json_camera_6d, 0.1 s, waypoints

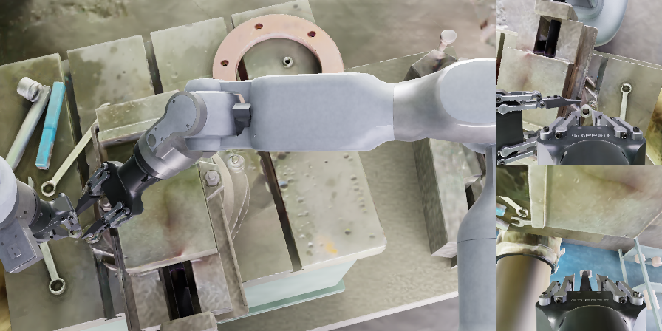R -259 91 1012, -69 56 46, 47 83 -29, 35. L -274 101 1013, 15 25 96, -87 50 1, 19. Camera 1199, 0 -33 -94
{"right": {"position": [-0.259, 0.091, 1.012], "rotation": [0.544, -0.014, 0.839, 0.474, 0.830, -0.293], "gripper": 0.035}, "left": {"position": [-0.274, 0.101, 1.013], "rotation": [0.475, 0.831, -0.291, -0.867, 0.498, 0.009], "gripper": 0.019}}

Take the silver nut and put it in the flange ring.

{"right": {"position": [-0.263, 0.095, 1.016], "rotation": [0.542, -0.017, 0.840, 0.478, 0.829, -0.291], "gripper": 0.036}, "left": {"position": [-0.275, 0.101, 1.014], "rotation": [0.475, 0.830, -0.293, -0.867, 0.498, 0.008], "gripper": 0.000}}
